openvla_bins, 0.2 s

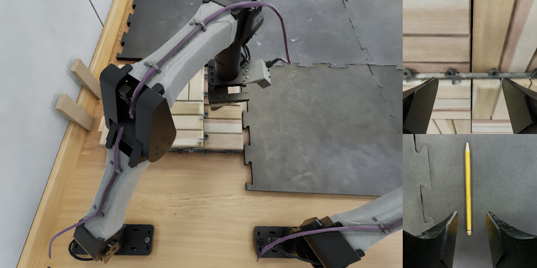R 700 -52 544, 5 -20 98, 100 3 -4, 39. L 41 -117 550, 13 40 91, -1 92 -40, 87. Camera 560, -1 -40 -92

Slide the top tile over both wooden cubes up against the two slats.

129 127 129 128 130 127 112 127 130 133 128 125 129 255
